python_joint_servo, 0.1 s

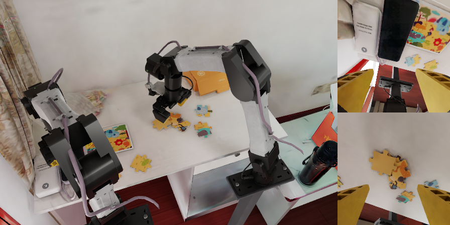R joints 31 114 86 -61 0 -2, 322 -46 68, 1 2 -100, 54 -84 -1, 93. L joints 18 81 64 -74 0 0, 216 311 134, -2 0 -100, 31 -95 0, 85. Camera -301 187 852, 61 -21 -77, -33 -94 0
right.servo_j([0.541, 1.986, 1.502, -1.072, 0.002, -0.029])
right.gripper.move(0.093)
left.servo_j([0.318, 1.422, 1.120, -1.292, 0.002, 0.006])
left.gripper.move(0.085)

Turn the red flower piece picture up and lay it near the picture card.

right.servo_j([0.554, 2.022, 1.495, -1.069, 0.011, 0.001])
right.gripper.move(0.094)
left.gripper.move(0.086)
